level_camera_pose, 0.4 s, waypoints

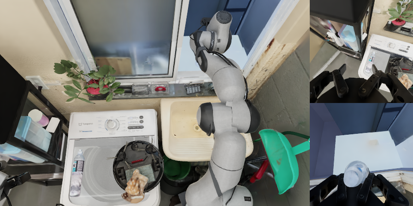R 306 870 882, 2 90 43, 100 0 -6, 60. L -548 815 109, -16 89 43, 93 0 36, 88. Camera 1406, 0 88 48, 100 0 0
R577717471502590543600500494060 L363704277484589543593500536088

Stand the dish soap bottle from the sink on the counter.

R578751481503590545600500495020
